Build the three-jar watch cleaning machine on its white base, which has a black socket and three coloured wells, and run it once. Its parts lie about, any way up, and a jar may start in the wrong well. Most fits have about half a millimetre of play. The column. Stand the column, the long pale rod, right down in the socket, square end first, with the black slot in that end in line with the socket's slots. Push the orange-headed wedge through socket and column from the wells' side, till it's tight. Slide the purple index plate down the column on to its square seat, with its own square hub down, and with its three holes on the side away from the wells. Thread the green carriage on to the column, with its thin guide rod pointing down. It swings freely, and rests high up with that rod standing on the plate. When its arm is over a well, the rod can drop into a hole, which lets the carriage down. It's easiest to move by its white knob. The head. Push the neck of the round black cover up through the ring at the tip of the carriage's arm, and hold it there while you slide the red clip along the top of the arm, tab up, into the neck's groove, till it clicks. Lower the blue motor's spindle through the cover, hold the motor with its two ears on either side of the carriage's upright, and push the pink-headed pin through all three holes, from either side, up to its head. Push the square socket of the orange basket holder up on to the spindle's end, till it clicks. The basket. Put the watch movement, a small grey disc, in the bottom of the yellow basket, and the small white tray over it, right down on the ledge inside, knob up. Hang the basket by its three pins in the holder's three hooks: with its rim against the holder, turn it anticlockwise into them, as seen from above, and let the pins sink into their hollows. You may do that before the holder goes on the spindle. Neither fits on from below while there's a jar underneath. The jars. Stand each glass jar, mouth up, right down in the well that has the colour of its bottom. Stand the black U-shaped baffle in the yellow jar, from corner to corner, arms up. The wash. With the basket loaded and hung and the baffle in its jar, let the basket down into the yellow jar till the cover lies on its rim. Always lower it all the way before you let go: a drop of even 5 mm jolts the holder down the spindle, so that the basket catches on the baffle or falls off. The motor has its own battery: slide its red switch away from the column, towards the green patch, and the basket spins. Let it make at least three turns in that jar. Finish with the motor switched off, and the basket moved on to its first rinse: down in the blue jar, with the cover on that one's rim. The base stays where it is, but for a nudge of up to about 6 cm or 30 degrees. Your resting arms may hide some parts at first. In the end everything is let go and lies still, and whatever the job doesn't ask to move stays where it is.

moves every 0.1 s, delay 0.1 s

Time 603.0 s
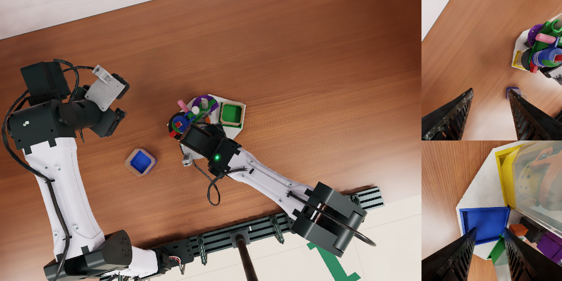C588 R500720261491595530470468590045 L441674278523593530580500440060

R502499498
R502499498
R502498498
R502498499
R502499498
R502499498
R502498498
R502499498
R502498498
R502498498
R502499498
R502498498
R502499498
R502499498
R502498498
R502499498
R502498499
R502498498
R502498498
R502499498
R502499498
R502498498
R502498499
R502499498
R502499498
R502498498
R502499498
R502498498
R502499498
R502498498
R502499498
R502499498
R502498498
R502498498
R502499498
R502498498
R502498497498499501508
R503498496498499501508
R503499496498500501510
R503500496498500501507
R503500496
R502501497
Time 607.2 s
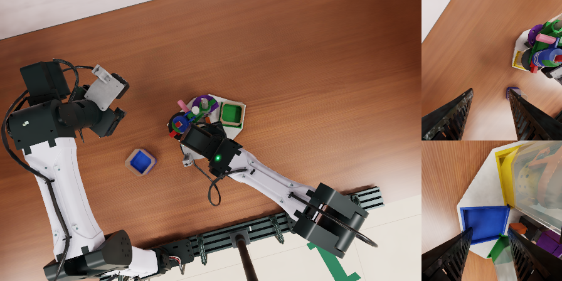C588 R501719261491595531470468590059 L441674278522593530580500440060

R502501497
R502500497
R502501497498499500506
R502501497498499501506
R502501497
R502501497
R502501497
R502501497498500500509
R502501497498500500509
